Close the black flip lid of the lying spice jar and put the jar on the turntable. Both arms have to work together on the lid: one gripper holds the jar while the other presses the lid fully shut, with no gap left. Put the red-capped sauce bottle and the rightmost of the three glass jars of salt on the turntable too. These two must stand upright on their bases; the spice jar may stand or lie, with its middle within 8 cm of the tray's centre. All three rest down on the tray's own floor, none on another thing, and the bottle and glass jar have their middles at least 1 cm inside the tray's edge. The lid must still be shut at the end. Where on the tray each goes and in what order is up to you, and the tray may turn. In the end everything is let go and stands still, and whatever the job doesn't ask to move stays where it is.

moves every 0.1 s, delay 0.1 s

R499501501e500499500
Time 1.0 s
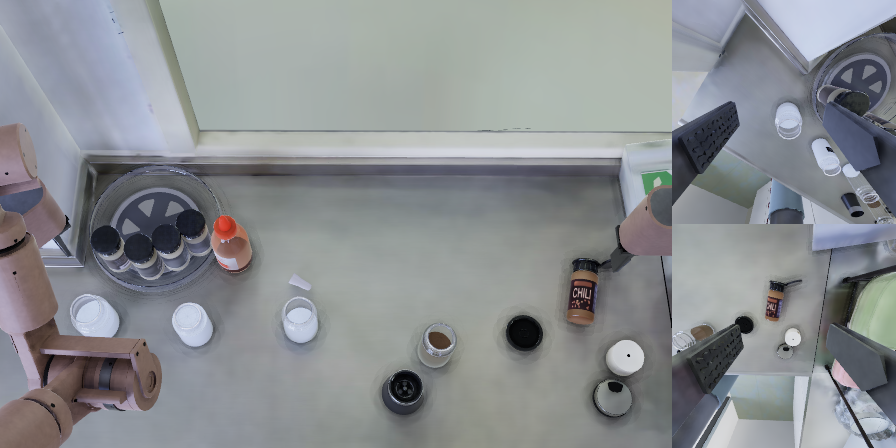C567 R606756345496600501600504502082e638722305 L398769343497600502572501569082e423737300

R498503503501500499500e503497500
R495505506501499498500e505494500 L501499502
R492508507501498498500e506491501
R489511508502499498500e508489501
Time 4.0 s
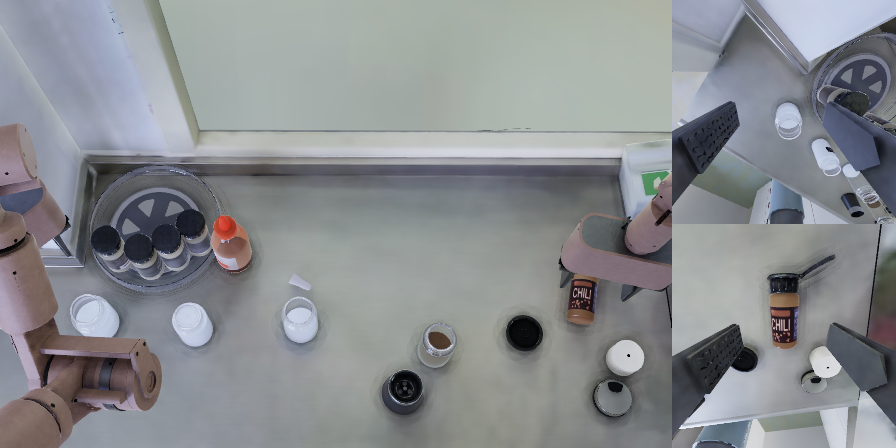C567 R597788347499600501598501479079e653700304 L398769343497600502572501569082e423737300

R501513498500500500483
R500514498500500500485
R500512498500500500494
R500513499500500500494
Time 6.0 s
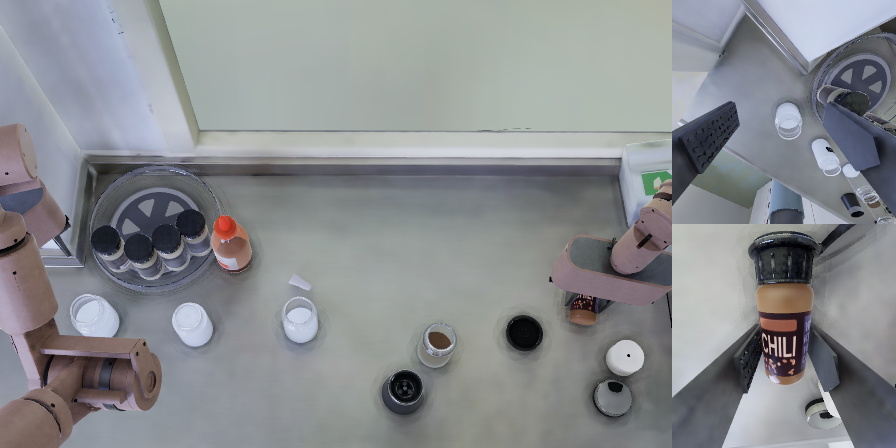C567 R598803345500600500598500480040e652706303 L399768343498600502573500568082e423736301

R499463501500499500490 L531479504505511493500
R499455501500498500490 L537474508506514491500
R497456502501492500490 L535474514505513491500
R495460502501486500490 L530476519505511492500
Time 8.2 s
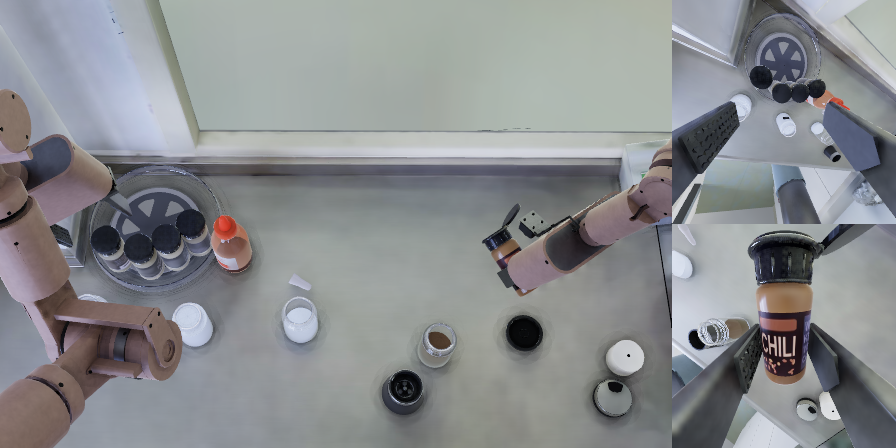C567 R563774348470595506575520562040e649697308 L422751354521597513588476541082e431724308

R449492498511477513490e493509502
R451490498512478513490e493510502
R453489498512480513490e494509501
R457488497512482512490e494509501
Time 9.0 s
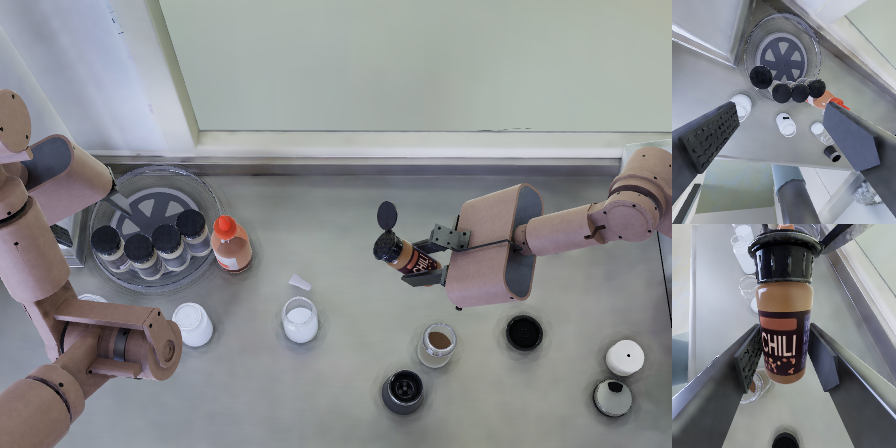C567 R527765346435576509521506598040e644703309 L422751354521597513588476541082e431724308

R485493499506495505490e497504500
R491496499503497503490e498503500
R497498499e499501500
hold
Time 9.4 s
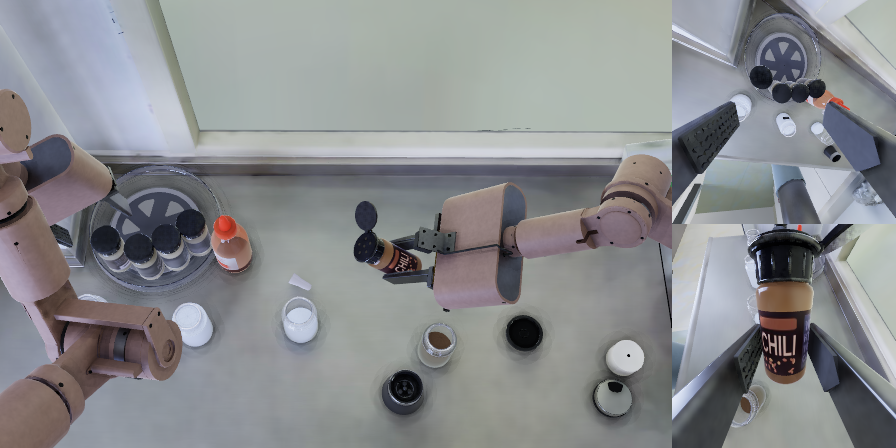C567 R521762346430571510514500599040e643705309 L422751354521597513588476541082e431724308

hold
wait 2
L501500503e499500500
L505498510502503500500e498499501
L511496519505507500500e497498502
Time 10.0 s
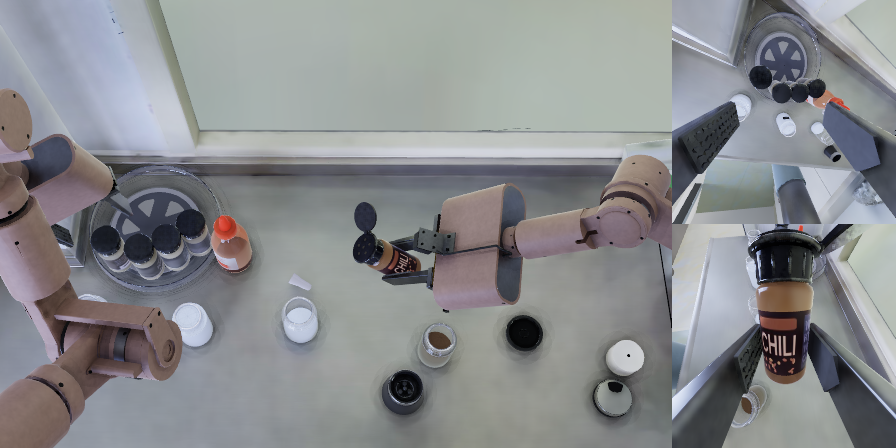C567 R521762346430570509513500599040e643705309 L423751355521597513589476540082e431724308

L518494527507511500500e495498503
L525492531508513499500e493497505
L534491533509515498500e492496505
L543492533509517497500e491495506
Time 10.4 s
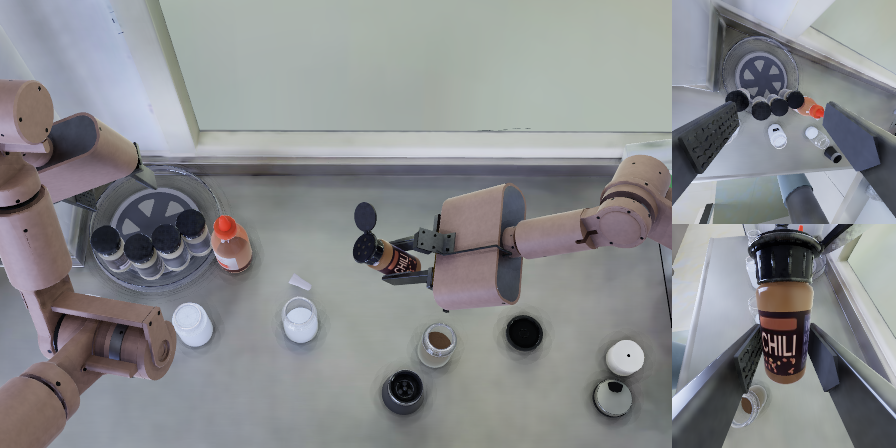C567 R521762346430570509513500599040e643705309 L432748367525595519593471521082e428722310

L550493528507518496500e489494507
L557494522505518494500e489493507
L561496514504517493500e489493507
L563498506502516491500e489494506
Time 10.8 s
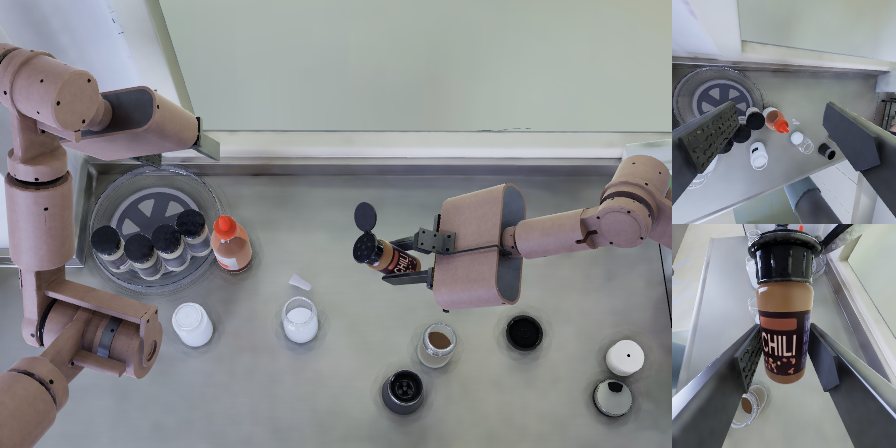C567 R521762346430570509513500599040e643705309 L454745378538590520593463494082e424720312

L562502497498515490500e489493506
L559503490496512490500e489492506
L554503486495510490500e490493506
L547505484493508490500e491493505
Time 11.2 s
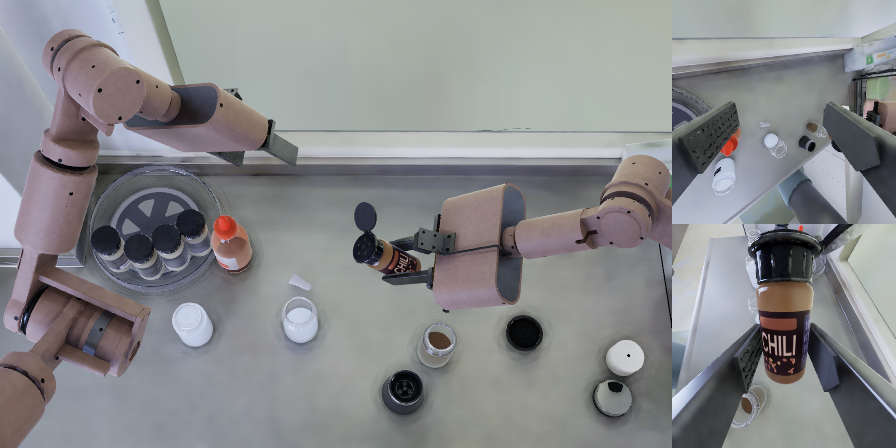C567 R521762346430570509513500599040e643705309 L481746376554584509583449477082e420717315

L540505484492505491500e491493505
L534504484492503492500e492494504
L527503486492502493500e494495503
L520503490493501494500e495495503
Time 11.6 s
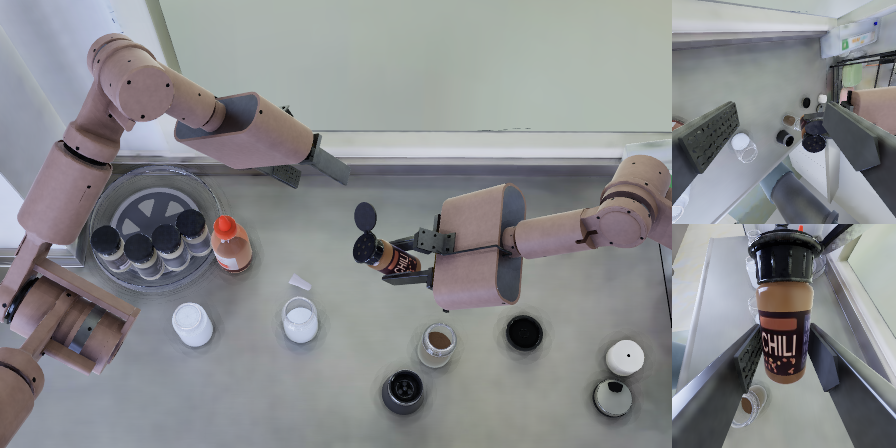C567 R521762346430570509513500599040e643705309 L498747370565576496573436478082e416715317

L514502493495500496500e496496502
L507501496497500498500e498498501
L502500499e500499501
hold
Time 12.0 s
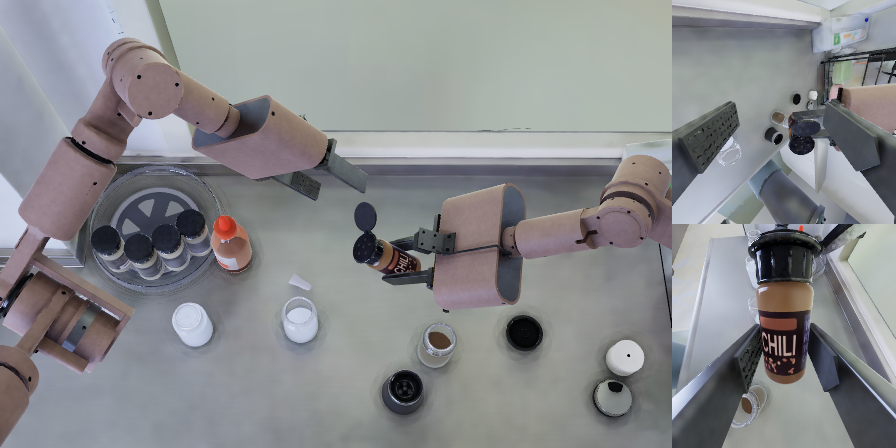C567 R521762346430570509513500599040e643705309 L503748367569572491570431482082e415713317

hold
hold
hold
L502502500500500500493
L503504499500500500493
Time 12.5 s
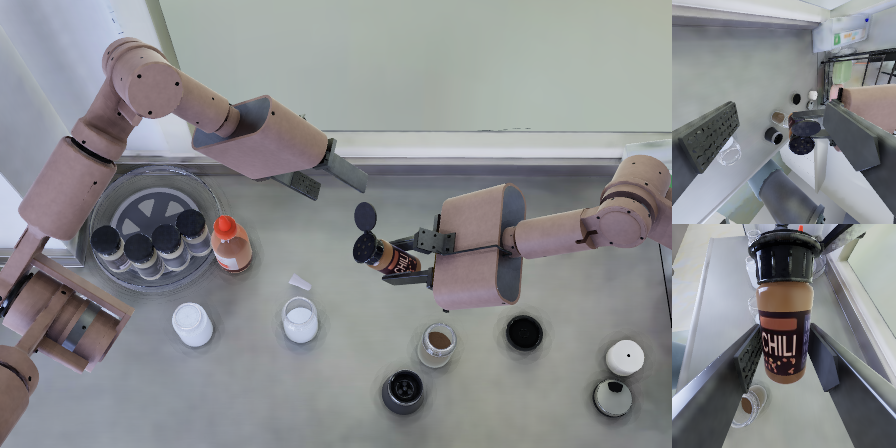C567 R521762346430570509513500599040e643705309 L503748367569572491570431482080e415713317

L505506498500500500484
L507508497500500500486
L509509498500500500492e497500501
L510510498e496498501
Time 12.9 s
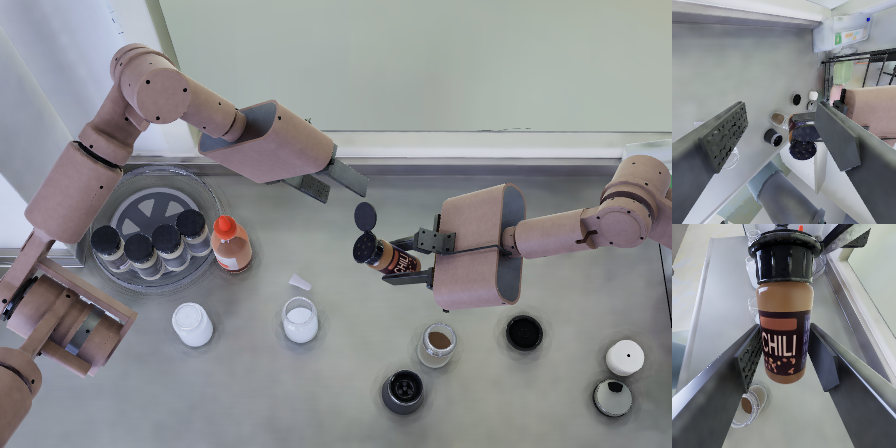C567 R521762346430570509513500599040e643705309 L505750367569572491570431482064e416714317

L509512498
L509511498
L510510498
L507506499
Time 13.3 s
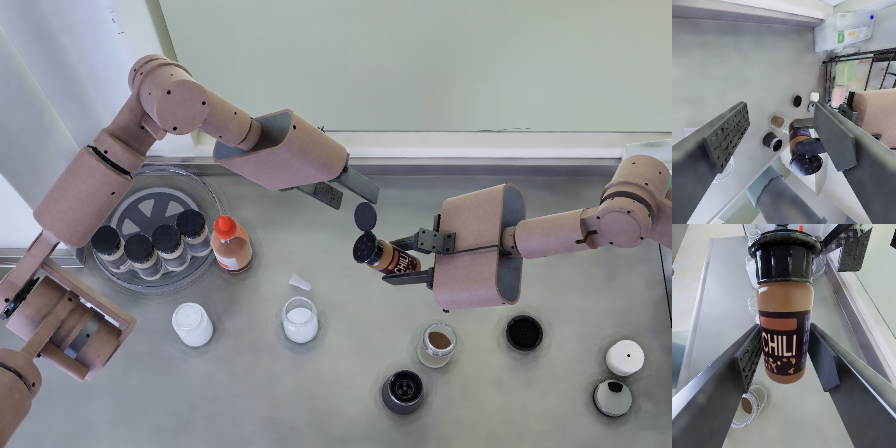C567 R521762346430570509513500599040e643705309 L509755366569572491570431482061e416714317

L498498497e490497503
L492493496e482497503
L486491494
L484488491
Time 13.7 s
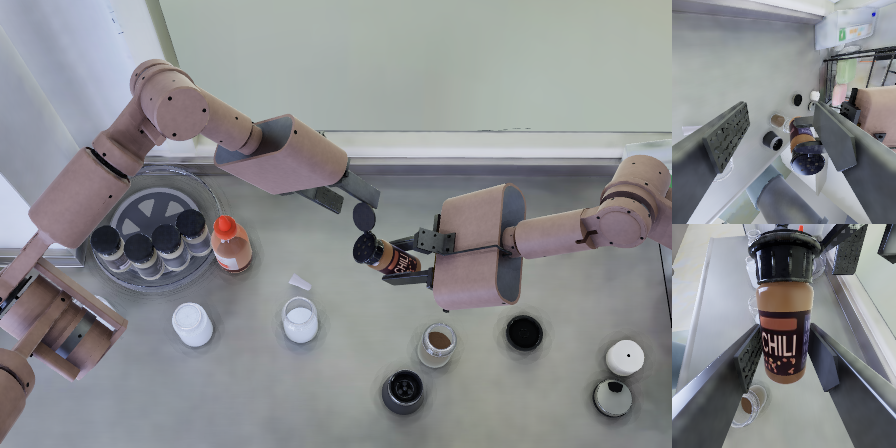C567 R521762346430570509513500599040e643705309 L508754365569572491570431482061e413715317

L487491489
L491495489
L492496489
L494498493
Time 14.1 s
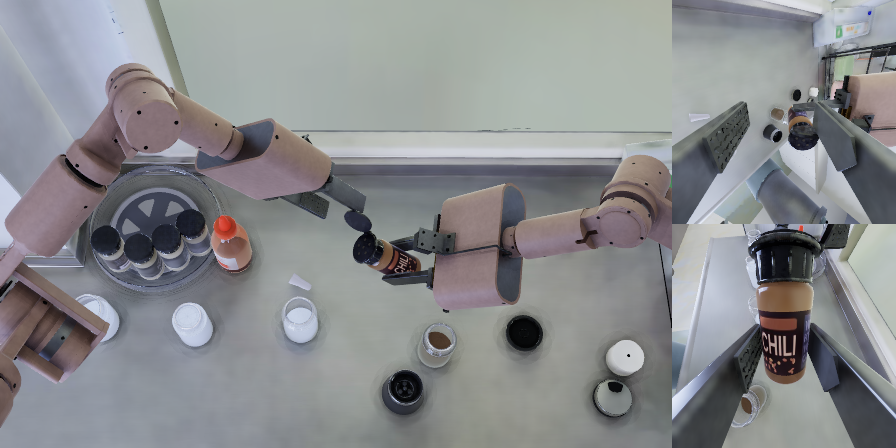C567 R521762346430570509513500599040e643705309 L504750360569572491570431482061e408717316

L496500491
L498501487
L498502486
L498502491
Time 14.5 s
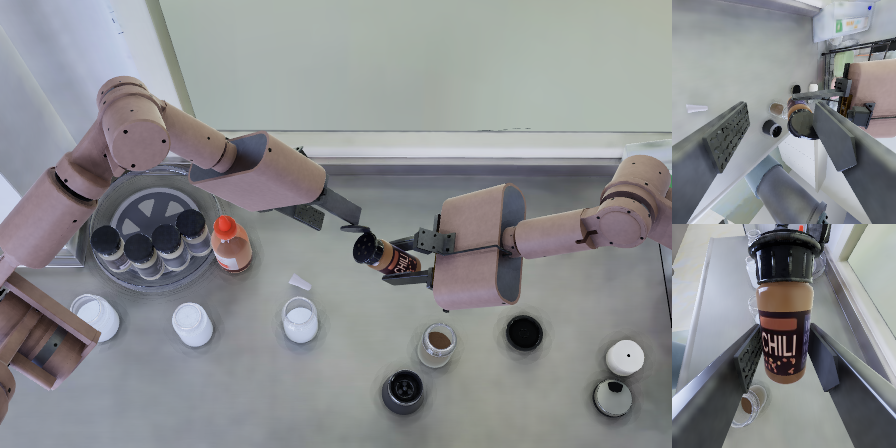C567 R521762346430570509513500599040e643705309 L502750356569572491570430482061e405720315

L500504491
L502505489
L502506487
L501505491
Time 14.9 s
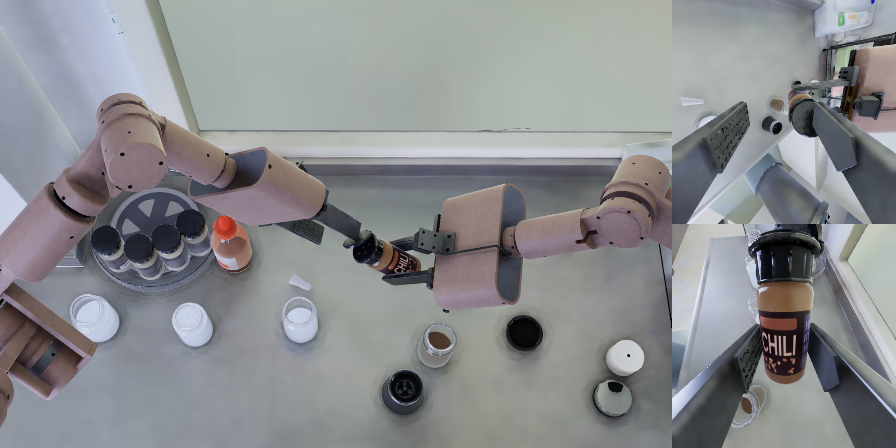C567 R521762346430570509513500599040e643705309 L502751351569572491570431482061e404723313

L504507493
L507509493
L506508494e499504498
L507507496e500502499
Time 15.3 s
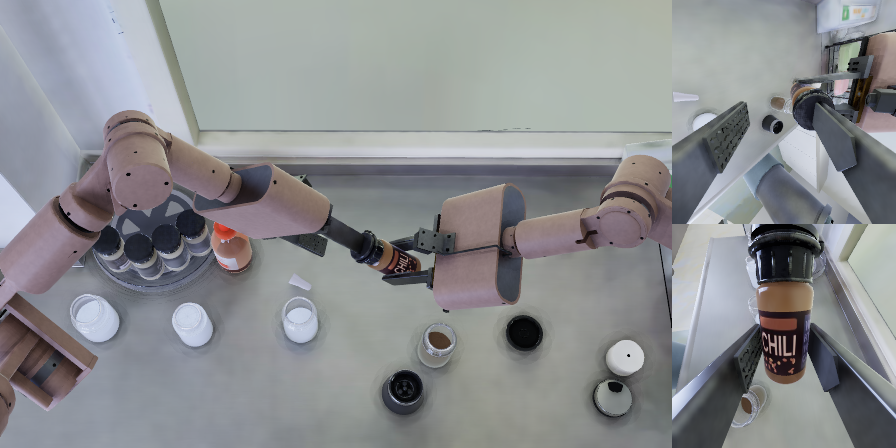C567 R521762346430571509513500599040e643705309 L504754348569572491570431482061e404726311

L507508498
L505505499
L503502499
R497498500 L497497499
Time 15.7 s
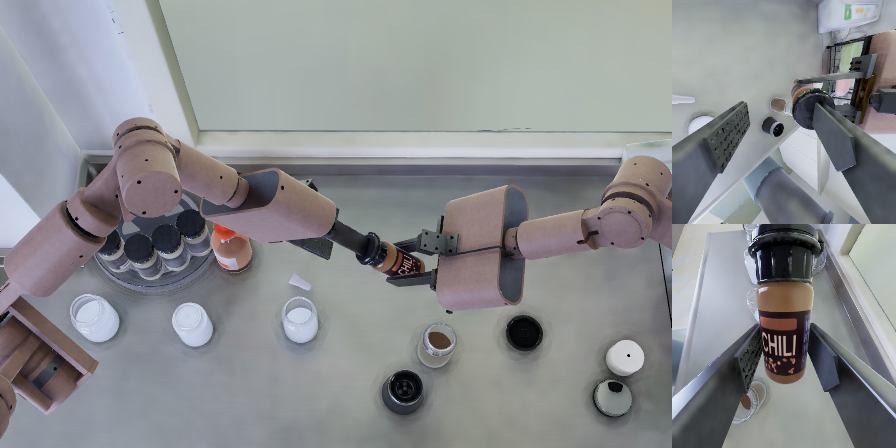C567 R522764346431572509514500599040e643705309 L506756348569572492570431482061e404726311

R497498500 L493492500
R497497500 L500487499504496499500
L507484499508492498500
L512485497510491497500
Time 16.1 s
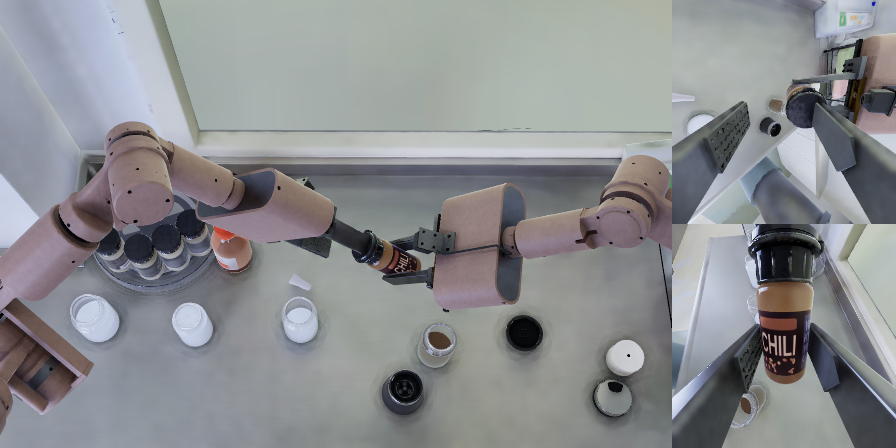C567 R521763346430571510514500599040e643705309 L506752348570572497570431483061e403727310

L514486497510491497500
L509491497507495498500
L503498498
hold
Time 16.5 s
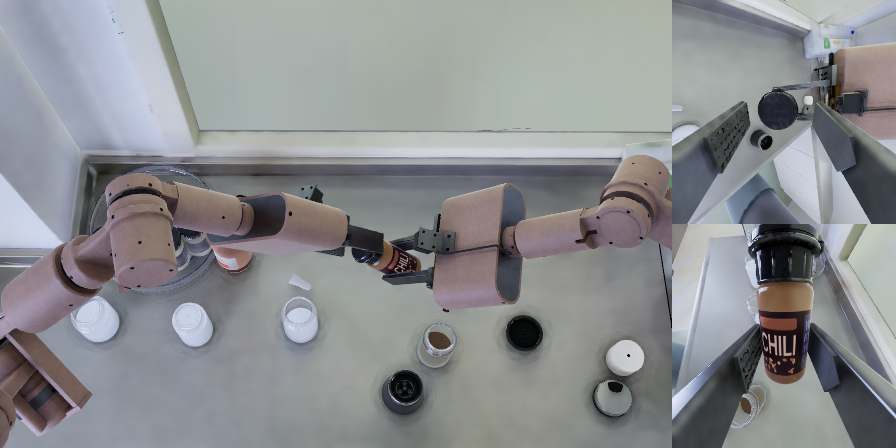C567 R521763346430571510514500599040e643705309 L510748347571569512570431482061e403732307

hold
hold
L504505501500501501500
L507510502
L504507501
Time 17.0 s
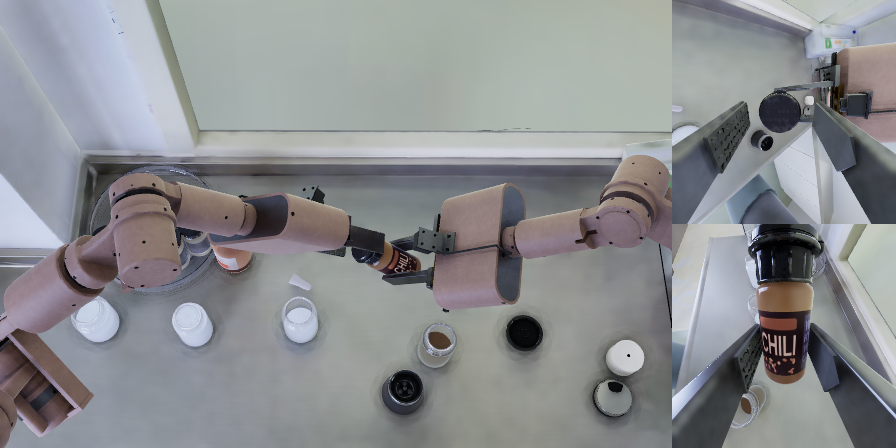C567 R521763346430571510514500599040e643705309 L511749347571569511570431482061e404732307

L505506500
L509509499
L510510498
L508508498
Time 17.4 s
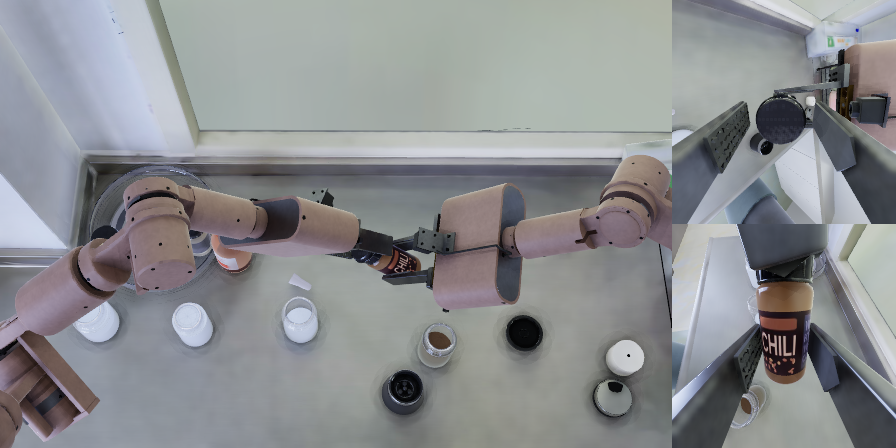C567 R521763346430571510514500599040e643705309 L514753347571570511570431482061e406733306

L505505499
L503503499
L503503499
L503504500
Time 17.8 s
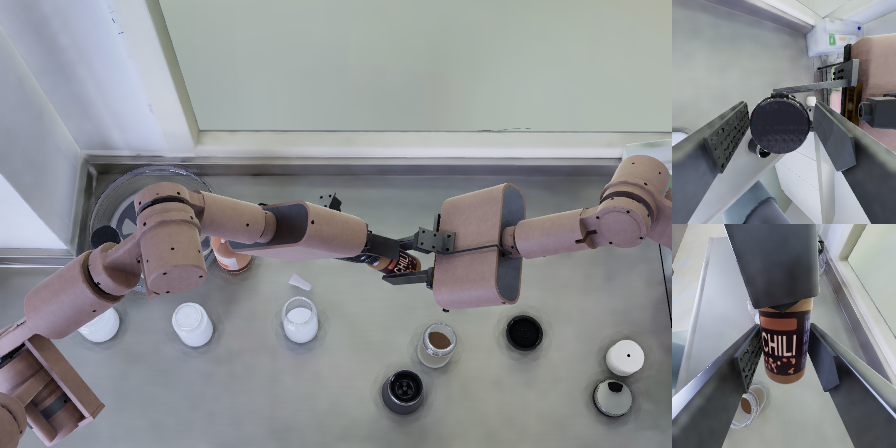C567 R521763346430571510514500599040e643705309 L516755347571570511570431482061e407734306

L502502500499500500460
L501500500499500500460
L500500499500500500461
L500500500500500500461
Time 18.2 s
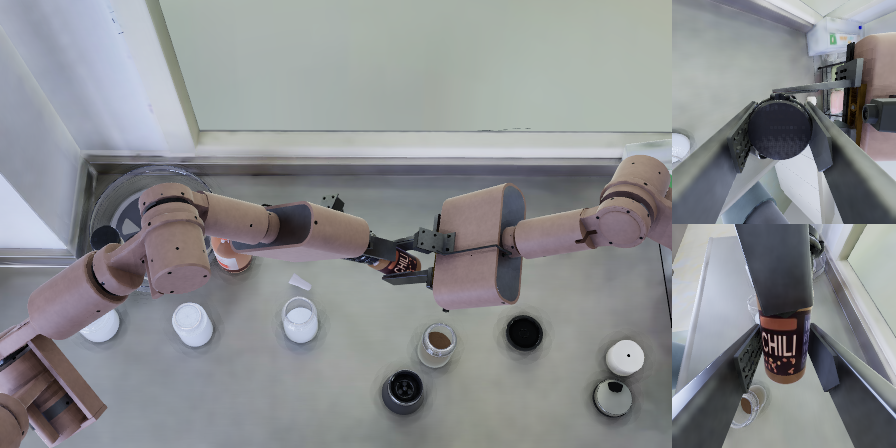C567 R521763346430571510514500599040e643705309 L516756347571570511570431482040e408735305

L500500500500500500461
R500500500500500500518
R500500500500500500518
R500500500500500500511
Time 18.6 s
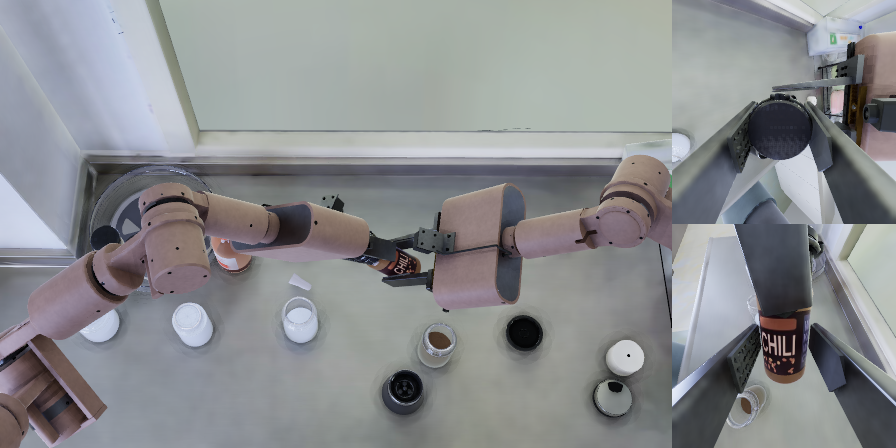C567 R521763346430571510514500599052e643705309 L516756347571570511570431482040e408735305

hold
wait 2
R508493499 L493493501
R516485498 L486485502
R522475503 L479476506
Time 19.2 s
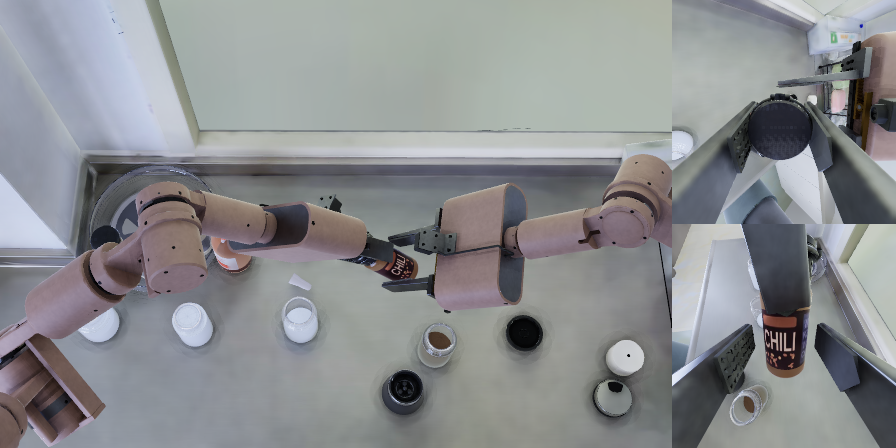C567 R522760345429570509513500599058e644704309 L514754347571570510571431482040e407734306

R525468508 L475470509
R522464514 L480467515
R518463518 L486466520
R510479512 L493479514
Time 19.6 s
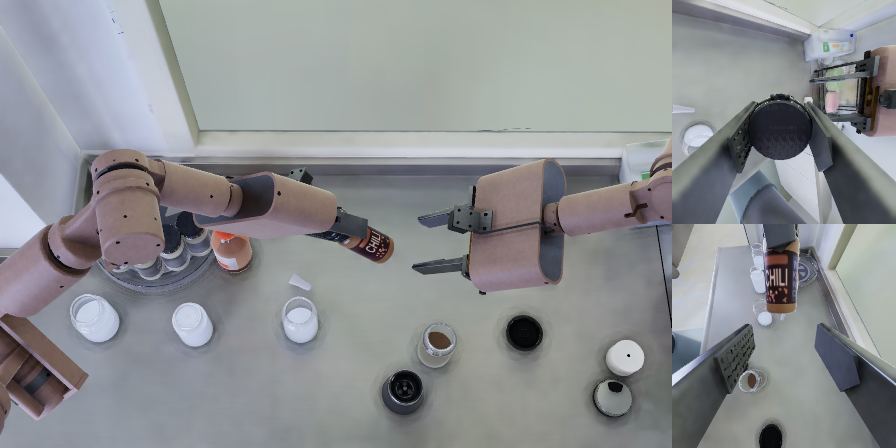C567 R531747348429570509513500599058e650697307 L506742351571570510571431483040e402727310

R503494504 L498493504
hold
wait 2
L492508508501499503490e498499500
L470527529503496511490e493495502
